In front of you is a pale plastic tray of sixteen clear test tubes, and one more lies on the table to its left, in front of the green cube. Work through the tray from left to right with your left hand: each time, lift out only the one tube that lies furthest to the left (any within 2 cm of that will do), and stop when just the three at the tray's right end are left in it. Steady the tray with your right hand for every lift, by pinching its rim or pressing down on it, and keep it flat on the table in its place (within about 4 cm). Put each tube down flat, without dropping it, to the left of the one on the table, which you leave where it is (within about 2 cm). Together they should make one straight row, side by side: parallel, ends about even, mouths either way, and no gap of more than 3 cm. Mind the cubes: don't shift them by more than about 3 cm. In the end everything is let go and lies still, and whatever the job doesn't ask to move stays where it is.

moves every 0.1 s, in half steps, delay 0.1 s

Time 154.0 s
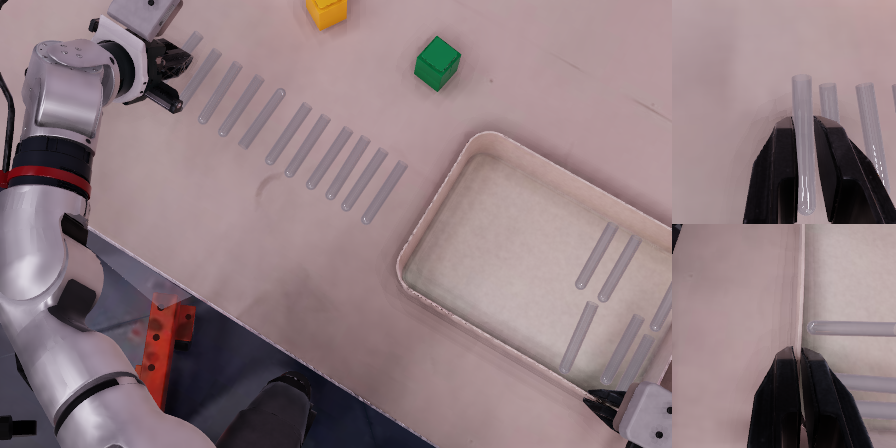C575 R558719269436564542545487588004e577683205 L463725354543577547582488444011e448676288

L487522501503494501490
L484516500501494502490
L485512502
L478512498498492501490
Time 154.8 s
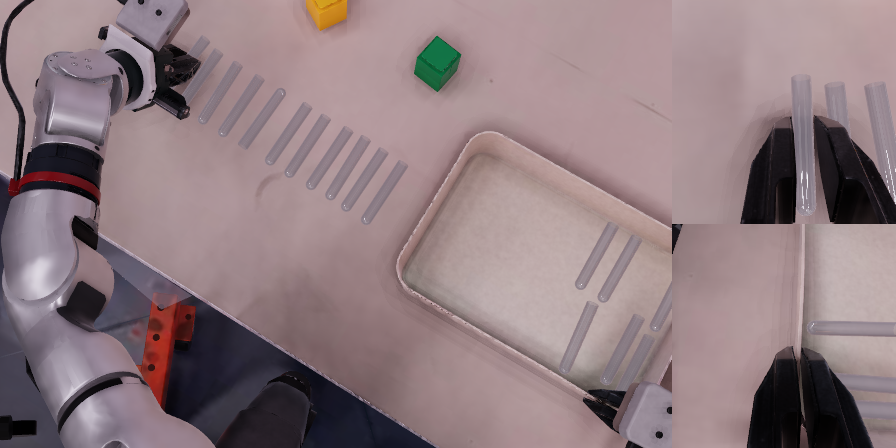C575 R558719269436564542545487588004e577683205 L464728355544575549582489443016e449678289

L476510495495492503500
L478510494495492503500
L476510493495492503500
L477510492495492503500
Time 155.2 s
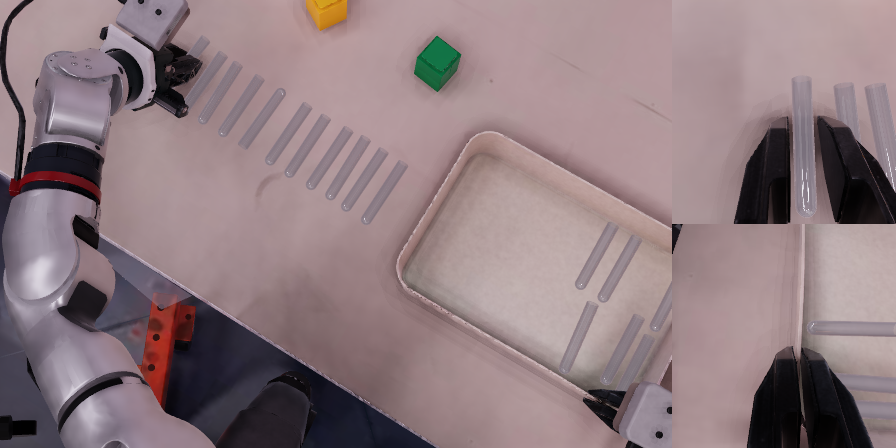C575 R558719269436564542545487588004e577683205 L464728355544575549582489444016e449678289

L485474494495492503500
L491438496495492503500
L495438498497494499500
L494456501
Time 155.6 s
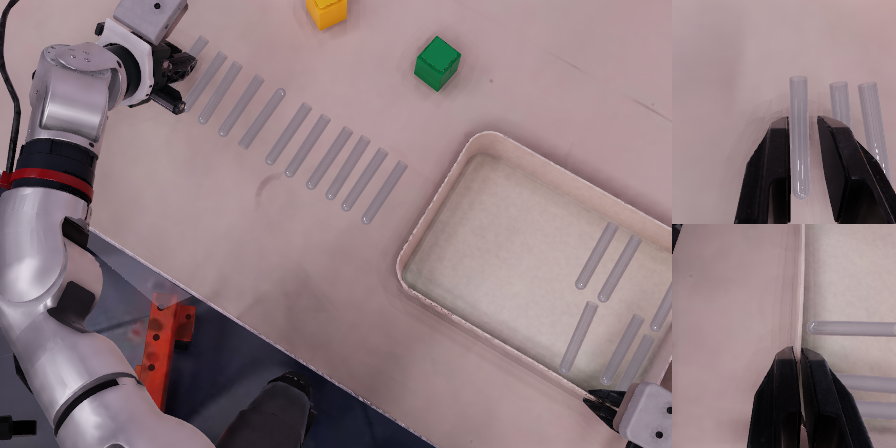C575 R558719269436564542545487588004e577683205 L463725354541577548583490445016e448676288

L504478495
L513480490
L536482478499496498506
L552480471499496498506
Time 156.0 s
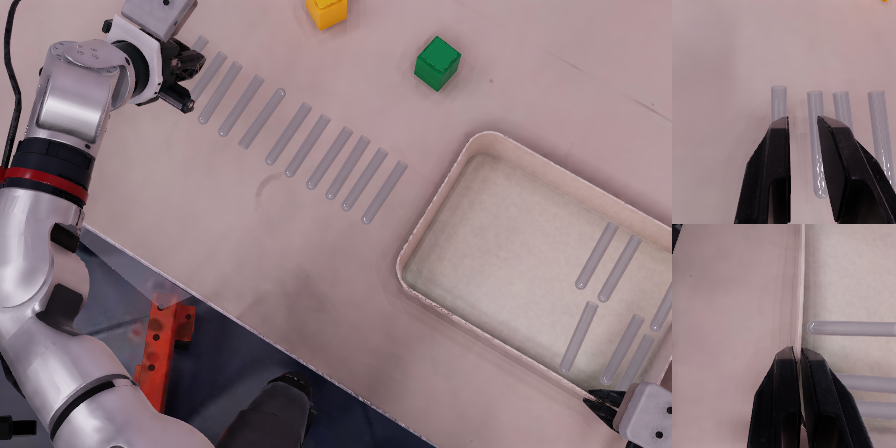C575 R558719269436564542545487588004e577683205 L467721352541578548583490445017e445675287

L562478468
L564478467
L568478467499496498500
L566480466e517530502
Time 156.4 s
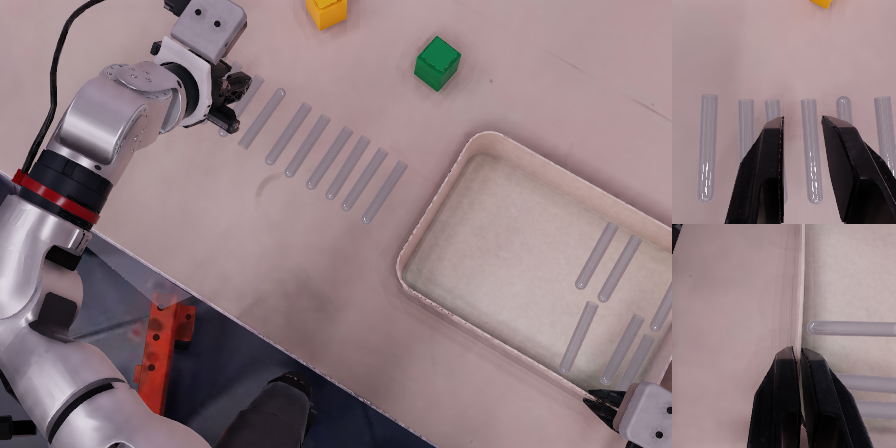C575 R558719269436564542545487588004e577683205 L479720346541578547583490445021e445677286

L563480465e525536504
L562478468
L556478469500494500500
L561480466
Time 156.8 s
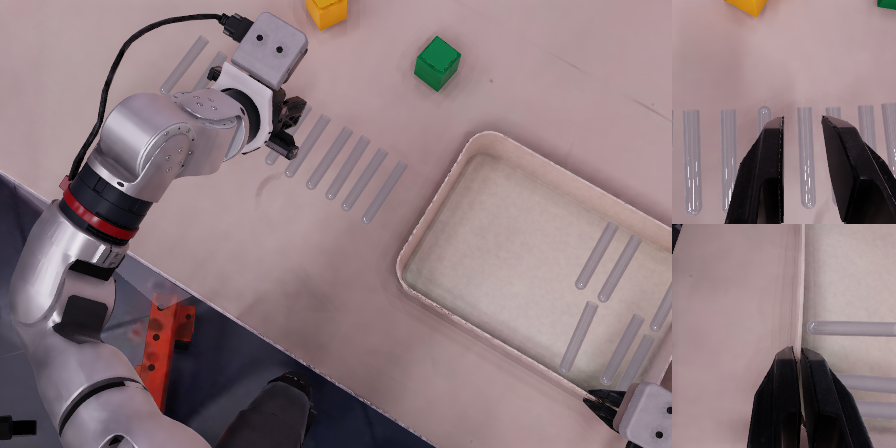C575 R558719269436564542545487588004e577683205 L492718339540578547583490446021e450684286

L563482465498498501500
L561484466e535510510
L561484466e535506510
L564490462496498500500
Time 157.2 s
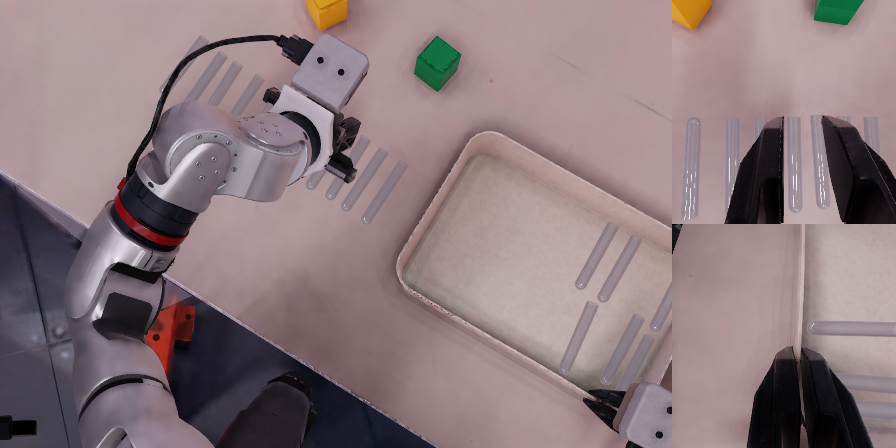C575 R558719269436564542545487588004e577683205 L503716334540579547584490446021e457688288

L569490459
L565492461
L566492463
L567492465497498502500
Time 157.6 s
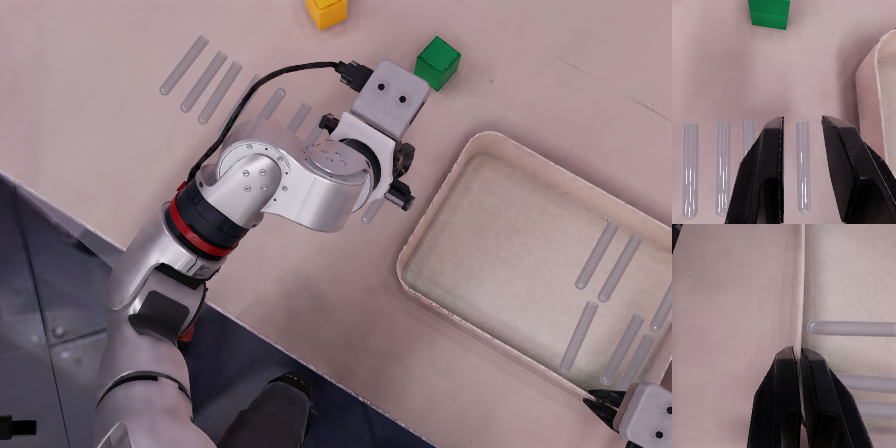C575 R558719269436564542545487588004e577683205 L517715326540579546584489446021e466691288

L566496466
L565502464
L563506465
L563508469
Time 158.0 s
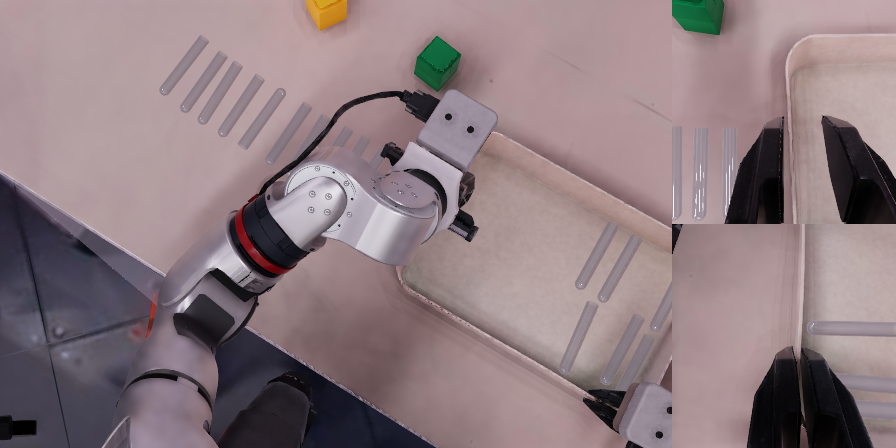C575 R558719269436564542545487588004e577683205 L531714319541580545583488446021e477692288

L562512472497496504500
L561516473497496504500
L561518473498496505500
L562522472498496505500e558498472
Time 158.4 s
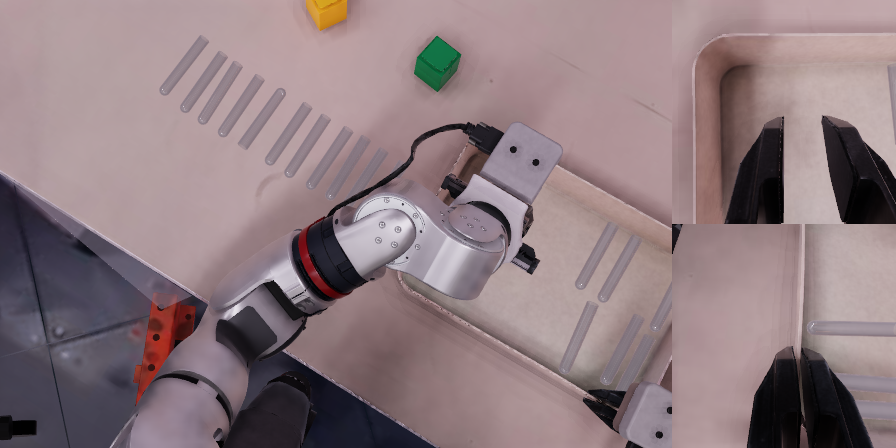C575 R558719269436564542545487588004e577683205 L543715312540580544583488446021e487692285

L561520473e556494473
L536516487
L527512494
L529512491
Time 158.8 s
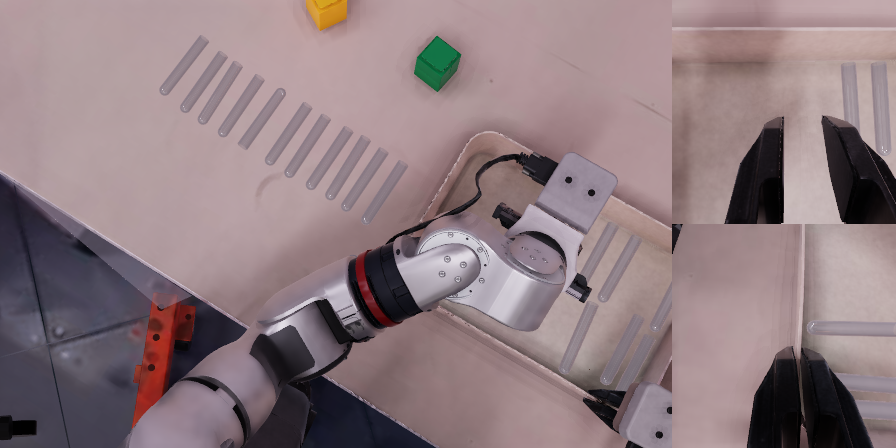C575 R558719269436564542545487588004e577683205 L553718307538581544584489447021e496691281

L533510486
L523508492
L518508495
L516506496
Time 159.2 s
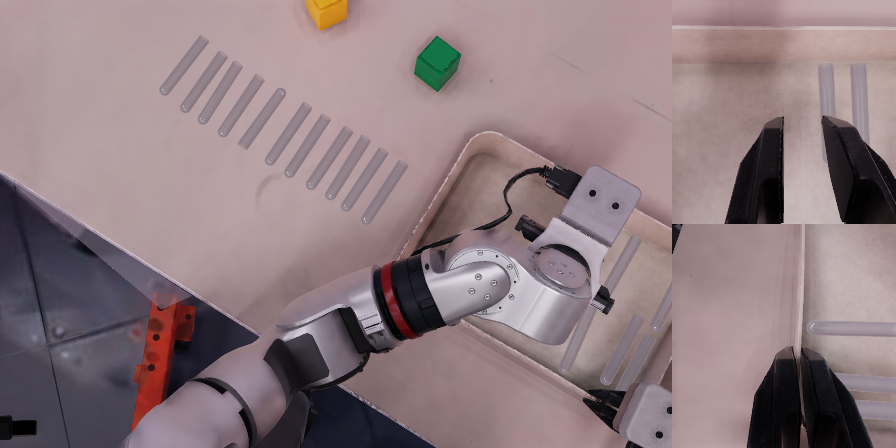C575 R558719269436564542545487588004e577683205 L558719305538582544584489447021e499690279

L515506494
L513506495
L511504496
L512502498
